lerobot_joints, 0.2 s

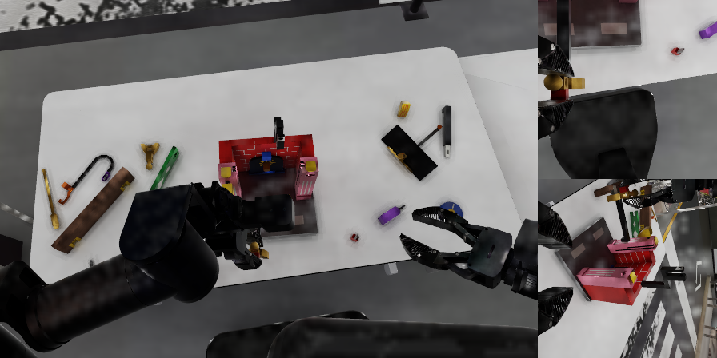R joints 58 -25 -26 -137 -17 9 43, 254 -234 236, 62 63 -47, 72 -70 0, 43. L joints -43 42 -71 -132 -16 70 -77, 277 60 179, -18 -28 -94, -97 21 12, 26. Camera 141 58 925, 35 -7 -93, -19 -98 0
{"right_j1.pos": 58.0, "right_j2.pos": -25.3, "right_j3.pos": -26.2, "right_j4.pos": -137.0, "right_j5.pos": -16.5, "right_j6.pos": 9.2, "right_j7.pos": 43.3, "right_grip.pos": 43, "left_j1.pos": -42.9, "left_j2.pos": 42.1, "left_j3.pos": -70.5, "left_j4.pos": -132.1, "left_j5.pos": -15.6, "left_j6.pos": 69.8, "left_j7.pos": -77.3, "left_grip.pos": 26}

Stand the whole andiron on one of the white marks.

{"right_j1.pos": 58.0, "right_j2.pos": -25.3, "right_j3.pos": -26.2, "right_j4.pos": -137.0, "right_j5.pos": -16.5, "right_j6.pos": 9.2, "right_j7.pos": 43.3, "right_grip.pos": 43, "left_j1.pos": -45.1, "left_j2.pos": 35.7, "left_j3.pos": -73.3, "left_j4.pos": -126.8, "left_j5.pos": -17.6, "left_j6.pos": 71.8, "left_j7.pos": -75.8, "left_grip.pos": 0}
